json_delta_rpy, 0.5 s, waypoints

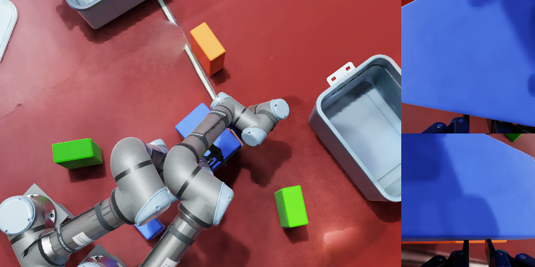R 708 -86 153, -40 43 -81, 10 90 42, 24. L 544 -67 155, 24 39 -89, -11 -90 -42, 24. Camera 329 -302 2411, 13 11 -99, 67 -74 0

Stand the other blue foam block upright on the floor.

{"right": {"position": {"x": -58.9, "y": -96.3, "z": 51.7}, "rotation": {"roll": -30.3, "pitch": 5.0, "yaw": -13.0}}, "left": {"position": {"x": -45.2, "y": -63.6, "z": 60.1}, "rotation": {"roll": -30.4, "pitch": 4.1, "yaw": -12.2}}}
